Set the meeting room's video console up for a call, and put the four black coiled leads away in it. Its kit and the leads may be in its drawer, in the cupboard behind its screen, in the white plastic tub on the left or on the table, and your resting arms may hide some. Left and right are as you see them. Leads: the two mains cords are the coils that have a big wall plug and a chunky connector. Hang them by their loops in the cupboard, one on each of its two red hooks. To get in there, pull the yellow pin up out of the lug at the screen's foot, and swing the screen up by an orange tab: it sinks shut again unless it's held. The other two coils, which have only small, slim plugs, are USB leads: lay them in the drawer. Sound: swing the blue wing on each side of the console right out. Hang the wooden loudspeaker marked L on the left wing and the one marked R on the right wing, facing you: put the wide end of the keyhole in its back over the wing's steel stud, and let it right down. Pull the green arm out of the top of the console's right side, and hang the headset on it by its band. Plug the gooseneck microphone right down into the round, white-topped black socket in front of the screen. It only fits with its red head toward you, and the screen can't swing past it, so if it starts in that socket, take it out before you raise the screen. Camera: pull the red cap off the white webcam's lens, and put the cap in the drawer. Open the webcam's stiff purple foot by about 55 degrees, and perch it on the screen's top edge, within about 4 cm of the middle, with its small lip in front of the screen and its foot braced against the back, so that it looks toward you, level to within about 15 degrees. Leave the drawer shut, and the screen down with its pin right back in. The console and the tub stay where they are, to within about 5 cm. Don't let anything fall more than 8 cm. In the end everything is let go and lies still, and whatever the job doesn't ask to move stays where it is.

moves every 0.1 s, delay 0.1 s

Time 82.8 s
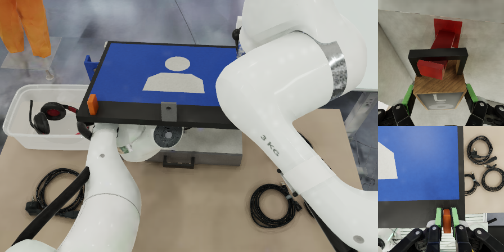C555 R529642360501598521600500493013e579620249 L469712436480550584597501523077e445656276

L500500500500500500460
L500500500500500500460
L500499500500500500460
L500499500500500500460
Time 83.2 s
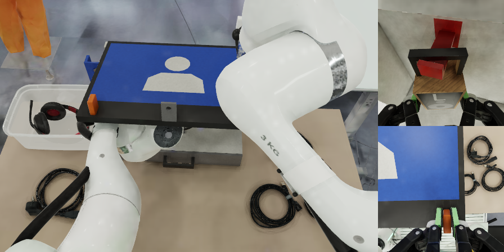C555 R529642360501598521600500493013e579620249 L469712436480550584597501523057e445656276

L500499500500500500460
L500495500500500500460
L500491500
L500487500
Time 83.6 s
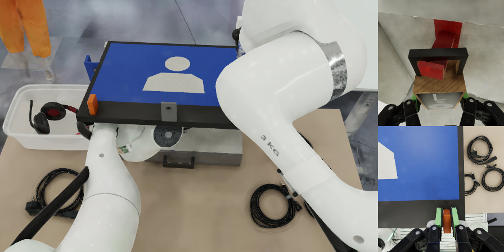C555 R529642360501598521600500493013e579620249 L469711436480550584597501523057e445656276

L500487500
L500492500
R500502499 L500494500
R500503499 L500495500
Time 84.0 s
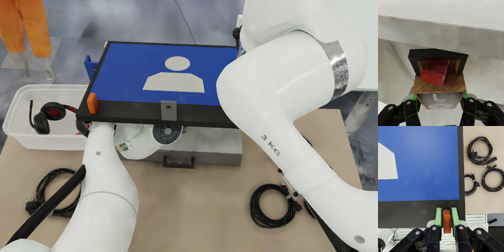C555 R529642361501598522600501493013e579620249 L470708436480551584597501523057e444654275

R500503499 L500495500
R500503498 L500496499
R500504498 L500497499
R500504498 L500497500
